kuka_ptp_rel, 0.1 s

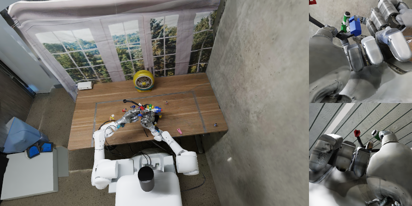R joints -48 -14 -35 -74 100 -37 72, 434 -28 346, 3 -31 95, -11 -95 -30, 21, tips -35 -149 237, -34 -179 237, -11 -149 138, 8 -150 135, 27 -154 126. L joints 64 19 -12 -126 -70 61 -15, 450 39 360, -7 -82 56, 47 -53 -71, 6, tips -48 159 228, -48 174 229, -27 152 133, -6 155 129, 17 164 122. Camera -182 -35 1406, 55 -3 -84, -7 -100 -1

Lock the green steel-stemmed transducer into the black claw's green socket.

R: PTP_REL {A1 -0.25, A2 -2.26, A3 0.51, A4 -1.70, A5 -0.94, A6 0.21, A7 -1.15}
R: GRIP(23.9)
L: GRIP(0.0)
